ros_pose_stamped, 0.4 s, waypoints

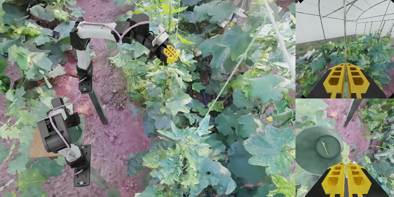R -53 -17 725, 10 24 -97, 98 17 14, 4. L 462 9 1225, 71 -70 -2, -70 -71 1, 3. Camera 324 -575 2046, 2 45 -89, 100 -8 -2
right_pose: {position: {x: -0.0530, y: -0.0171, z: 0.7251}, orientation: {x: -0.634, y: -0.763, z: -0.124, w: 0.038}}
right_gripper: {position: 0.0039}
left_pose: {position: {x: 0.4620, y: 0.0086, z: 1.2246}, orientation: {x: 0.661, y: -0.268, z: 0.647, w: 0.269}}
left_gripper: {position: 0.0026}

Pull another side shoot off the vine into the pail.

right_pose: {position: {x: -0.1080, y: -0.0323, z: 0.6584}, orientation: {x: -0.642, y: -0.763, z: -0.047, w: 0.059}}
right_gripper: {position: 0.0000}
left_gripper: {position: 0.0000}
